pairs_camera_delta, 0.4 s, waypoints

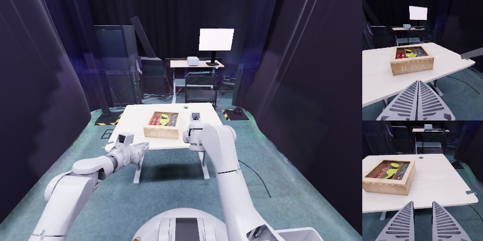R 58 77 776, 0 9 100, 100 1 0, 45. L -172 122 742, 31 -11 94, 94 19 -29, 0. Base. Camera 632, 1 -84 -55

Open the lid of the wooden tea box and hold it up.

R: position x=+0 y=+0 z=+0 rotation rx=-0.1 ry=+0.1 rz=+0.0 grip=+1 | L: position x=+0 y=+0 z=+0 | base forward=+14 left=+14 turn_left=-0.7
